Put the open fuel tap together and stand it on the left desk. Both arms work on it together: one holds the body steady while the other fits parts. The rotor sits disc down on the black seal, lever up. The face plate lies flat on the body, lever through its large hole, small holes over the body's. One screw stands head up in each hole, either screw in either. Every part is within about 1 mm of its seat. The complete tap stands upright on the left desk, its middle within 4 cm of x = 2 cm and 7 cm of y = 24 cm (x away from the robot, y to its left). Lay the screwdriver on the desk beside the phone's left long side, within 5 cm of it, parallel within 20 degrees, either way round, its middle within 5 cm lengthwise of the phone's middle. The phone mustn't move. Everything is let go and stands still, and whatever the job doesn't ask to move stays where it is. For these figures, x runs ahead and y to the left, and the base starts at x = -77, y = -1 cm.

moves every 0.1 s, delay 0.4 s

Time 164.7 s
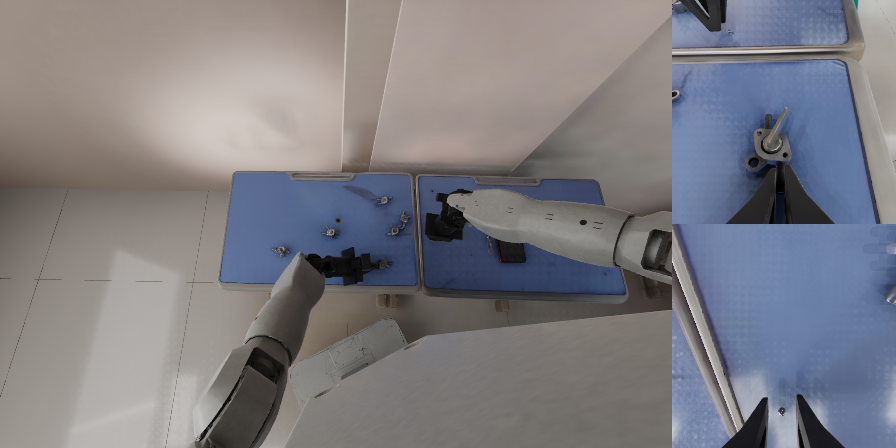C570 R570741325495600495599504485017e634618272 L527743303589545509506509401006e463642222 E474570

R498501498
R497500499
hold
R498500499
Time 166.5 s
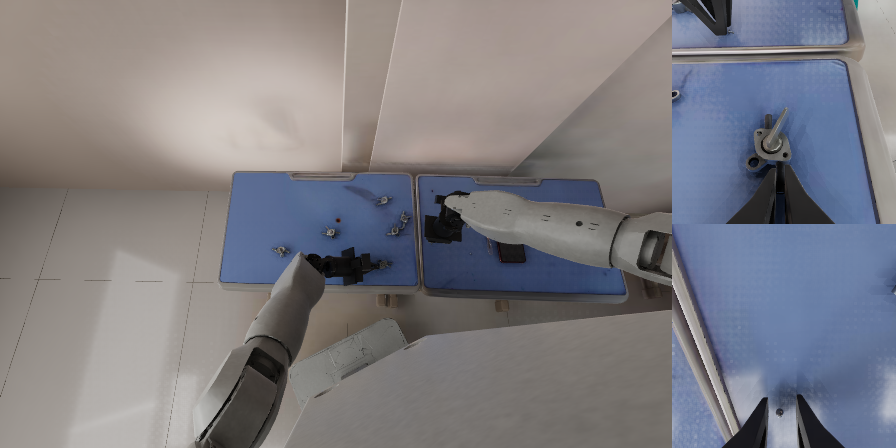C570 R569743323497600494599502486017e633619272 L527743303589545509506509401006e463642222 E474570

hold
hold
R499501499
R499502497499499499500
R499501498
R498500499
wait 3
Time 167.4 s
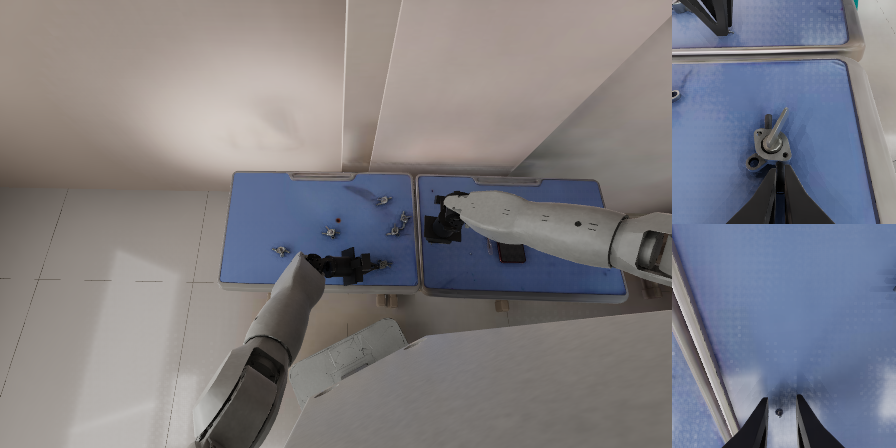C570 R569743323498600493599501487017e633619272 L527743303589545509506509401006e463642222 E474570

hold
R499501498
R499502497500499499500
R500501497
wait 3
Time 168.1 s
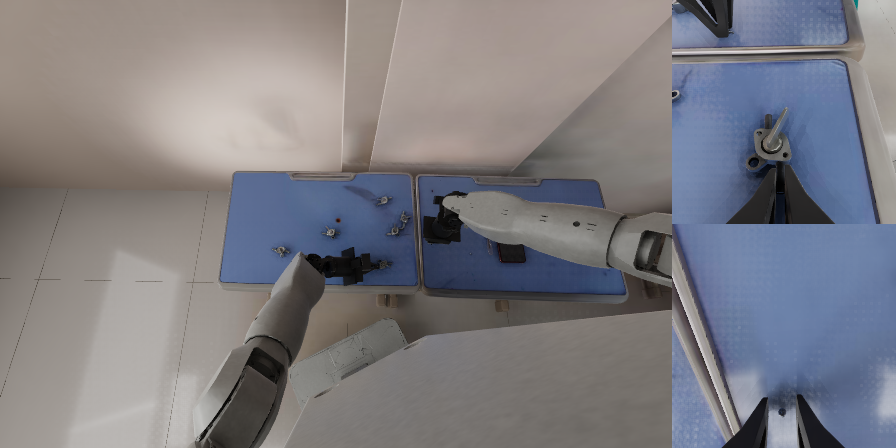C570 R569743323499600493599500487017e632619272 L527743303589545509506509401006e463642222 E474570

hold
R499500499
R499500500500500500495
R499500500500500500495
R500500499500500500495
R501499500500500500495
R501499500500500500495
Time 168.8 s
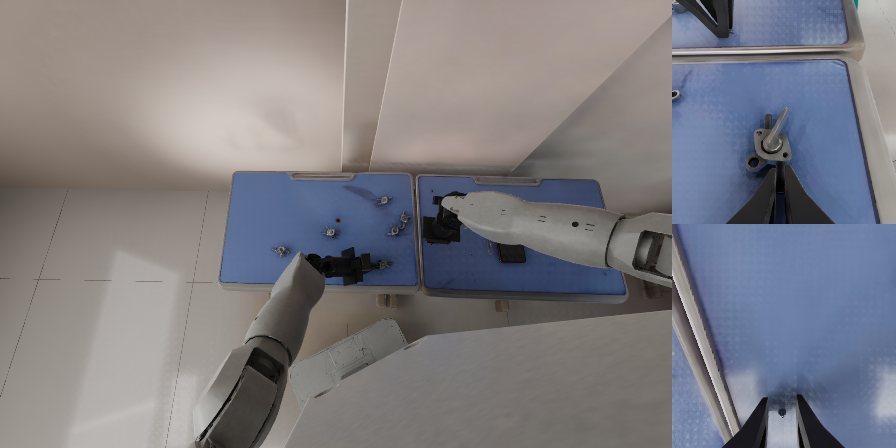C570 R569743323499600493599500488016e632619272 L527743303589545509506509401006e463642222 E474570

R501499501500500500495
hold
hold
hold
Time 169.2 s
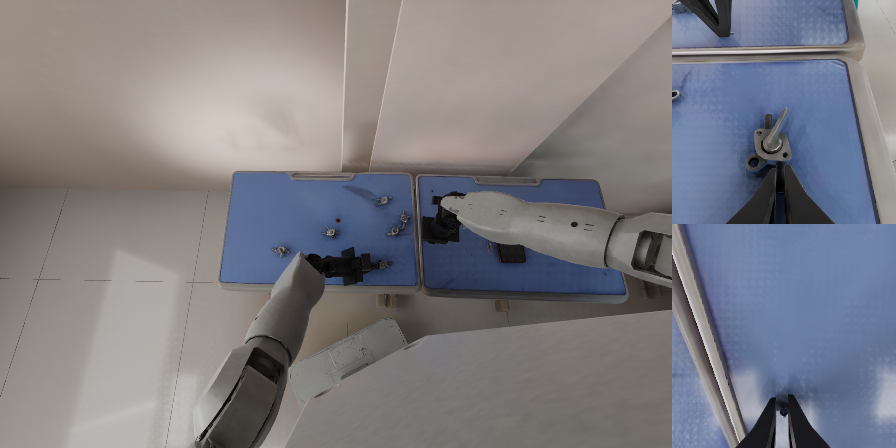C570 R568743323499600493599500488004e632619272 L527743303589545509506509401006e463642222 E474570

R500499500500500500507
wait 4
R497490499502499500500
R495481498504497499500
R488484493510493499500
R486491492515490498500
R483497485515489499500
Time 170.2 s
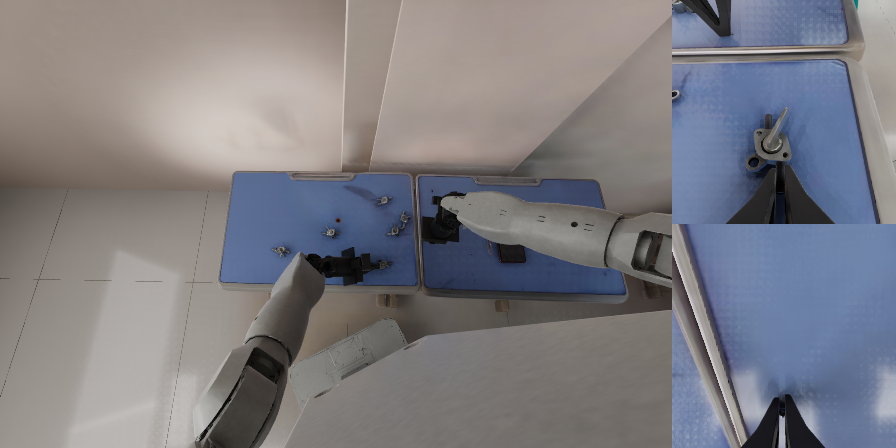C570 R568743323499600494599500488004e632619272 L527743303589545509506509401006e463642222 E474570

R481498483515488500500e504498496
R479497486515488501500e503499496
R480495489516489502500
R480494494517490503500
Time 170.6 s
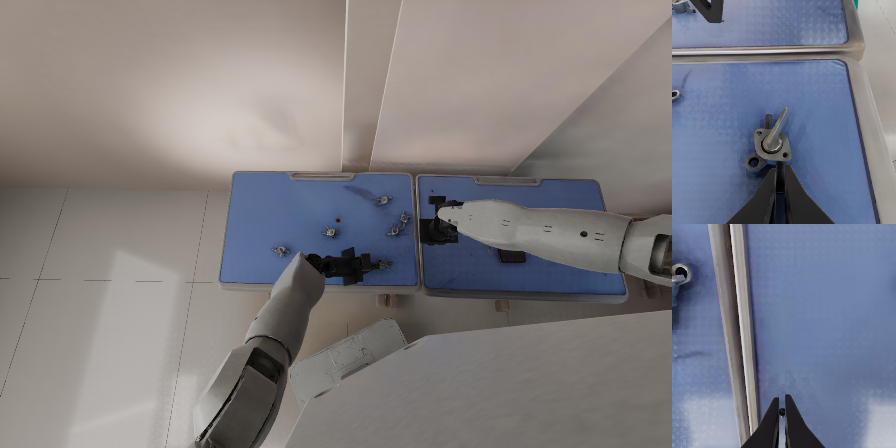C570 R565738322503599513600497500004e636617270 L527743303589545509506509401006e463642222 E474570

R480496490516489503500
R480497488515489503500
R480498486514489504500
R479498485514488505500
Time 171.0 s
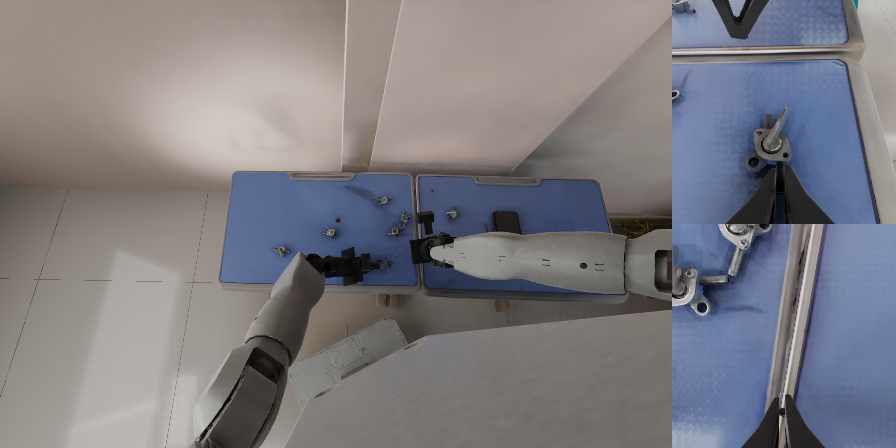C570 R557737316497593536599497516004e636618267 L527743303589545509506509401006e463642222 E474570

R480497487515488505500
R481497489515489505500
R481498489514489506500
R482498489514489506500
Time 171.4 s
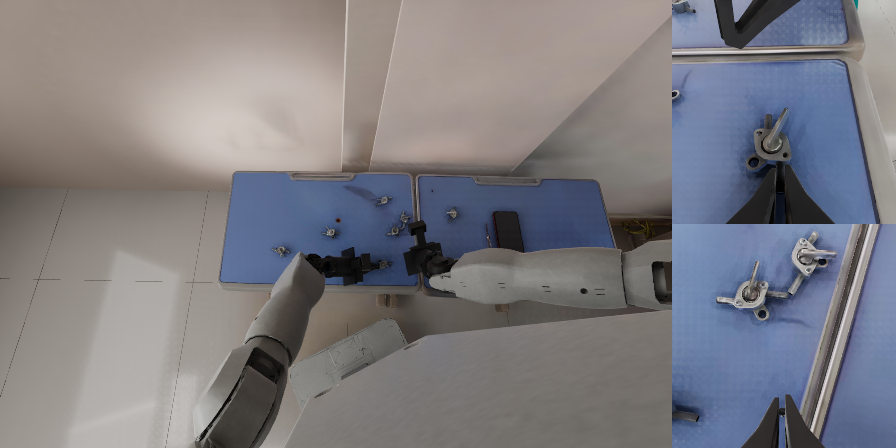C570 R550736314487584553595496530004e636619265 L527743303589545509506509401006e463642222 E474570

R483498489514489507500
R482498488513489508500
R483498489513489508500e492509487
R482499489513489508500e491510487
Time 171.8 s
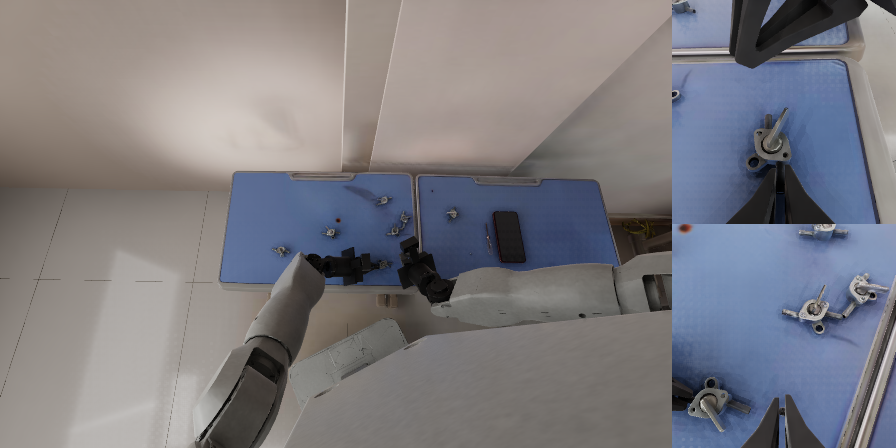C570 R542734310471569566589495545004e635621262 L527743303589545509506509401006e463642222 E474570

R484500487511490508500
R489500491507493505500
R491499495506494505500
R490498496506494506500
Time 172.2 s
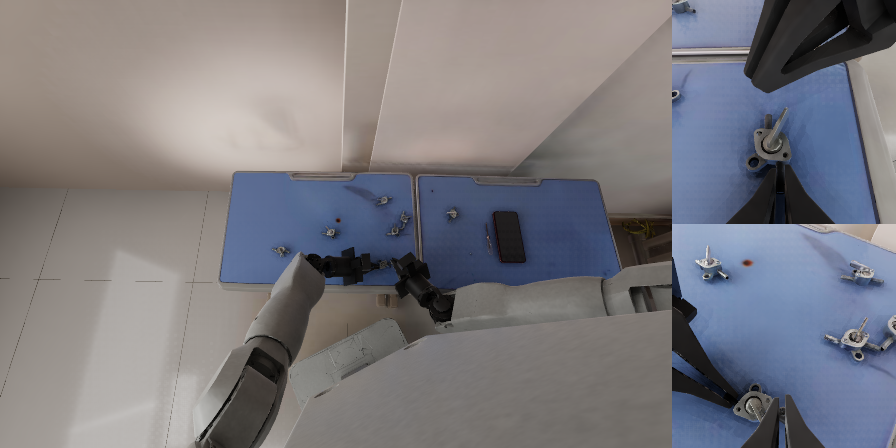C570 R534733305451548573581493559004e632624258 L527743303589545509506509401006e463642222 E474570

R492500497505495504500
R491500497505496504500
R491500497504496504500
R494502498503497503500
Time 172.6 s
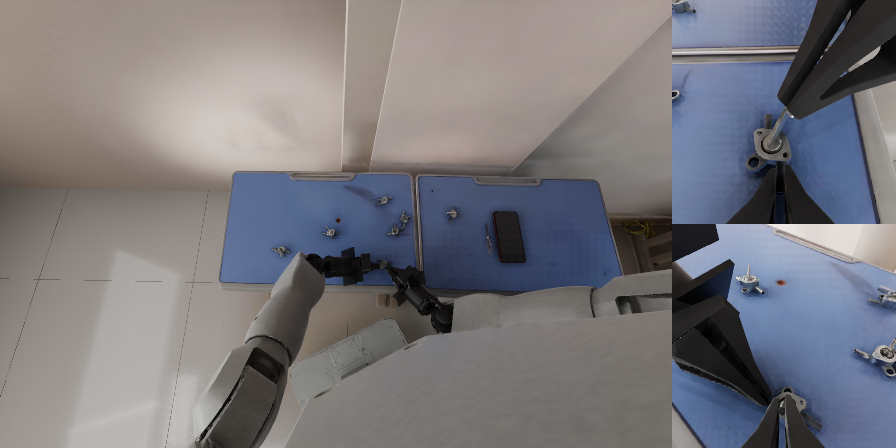C570 R531733302440537571575493566004e629627256 L527743303589545509506509401006e463642222 E474570

R496502499502497502500
R496503500502498502500
R496503500502498502500e494505491
R496501500e496504491
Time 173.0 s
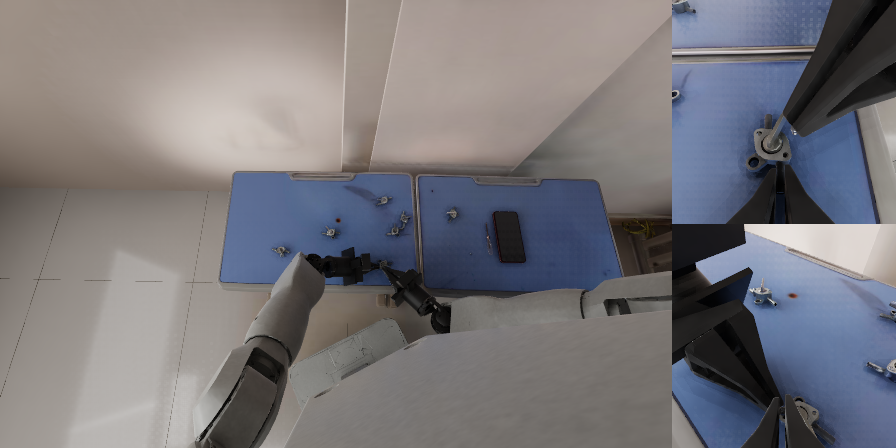C570 R529734301436530570572493569004e627629255 L527743303589545509506509401006e463642222 E474570

R498499500
R499500496
R499500496
R499499498
